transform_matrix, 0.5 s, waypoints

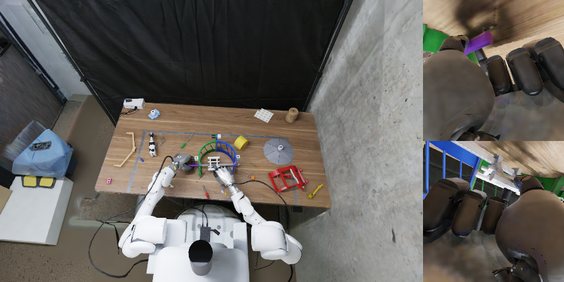R 462 -8 51, 65 27 -71, -72 -9 -69, 11, tips -67 -153 227, -66 -171 228, -31 -138 134, -12 -143 127, 7 -146 125. L 491 127 28, 3 -39 -92, 100 7 1, 14, tips -49 158 217, -49 182 219, -18 147 127, 0 153 117, 17 159 112. Camera -125 -11 1378, 51 2 -86, 5 -100 1
right matrix: 0.247 -0.722 0.646 0.462 -0.959 -0.086 0.270 -0.008 -0.140 -0.686 -0.714 0.051; gripper: 0.011; thumb: -0.067 -0.153 0.227; index: -0.066 -0.171 0.228; middle: -0.031 -0.138 0.134; ring: -0.012 -0.143 0.127; little: 0.007 -0.146 0.125
left matrix: -0.058 0.998 0.034 0.491 0.917 0.066 -0.393 0.127 -0.394 0.009 -0.919 0.028; gripper: 0.014; thumb: -0.049 0.158 0.217; index: -0.049 0.182 0.219; middle: -0.018 0.147 0.127; ring: 0.000 0.153 0.117; little: 0.017 0.159 0.112

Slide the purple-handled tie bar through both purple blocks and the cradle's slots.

right matrix: 0.233 -0.722 0.651 0.466 -0.964 -0.081 0.255 -0.019 -0.131 -0.687 -0.715 0.050; gripper: 0.000; index: -0.066 -0.171 0.227
left matrix: -0.068 0.997 0.035 0.494 0.920 0.076 -0.384 0.128 -0.386 0.006 -0.923 0.026; gripper: 0.000; index: -0.049 0.182 0.218
